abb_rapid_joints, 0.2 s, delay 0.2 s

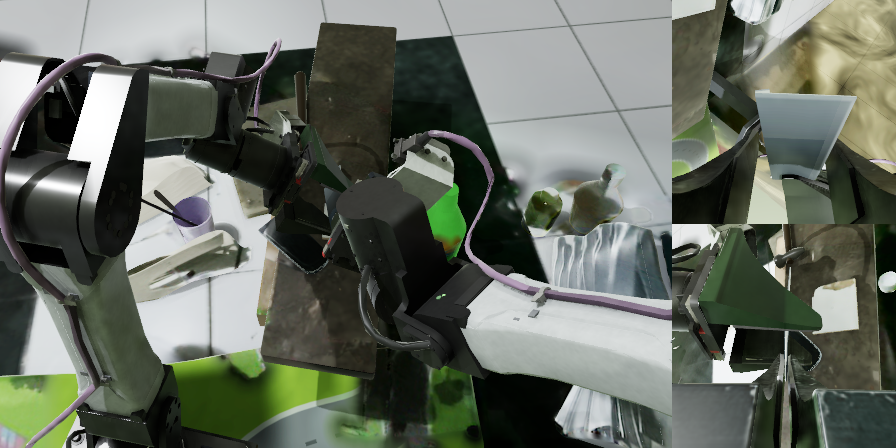R joints 57 84 39 19 30 46, 276 78 136, 84 38 -38, 16 -85 -50, 3. L joints 2 102 59 -34 58 -36, 303 82 113, 14 -85 -51, 43 -42 80, 51. Camera -120 0 701, 56 12 -82, 21 -98 0
T_ROB_R: MoveAbsJ [57.1,83.9,39.4,18.6,30.0,46.3], vmax, fine, tool0;
T_ROB_R: g_MoveTo 2.9;
T_ROB_L: MoveAbsJ [1.6,102.0,58.8,-33.7,58.1,-36.1], vmax, fine, tool0;
T_ROB_L: g_MoveTo 51.0;

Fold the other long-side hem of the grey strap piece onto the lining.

T_ROB_R: MoveAbsJ [57.1,83.8,39.4,18.6,30.0,46.3], vmax, fine, tool0;
T_ROB_R: g_MoveTo 0.0;
T_ROB_L: MoveAbsJ [1.5,102.1,60.8,-36.2,57.8,-33.4], vmax, fine, tool0;
T_ROB_L: g_MoveTo 46.3;
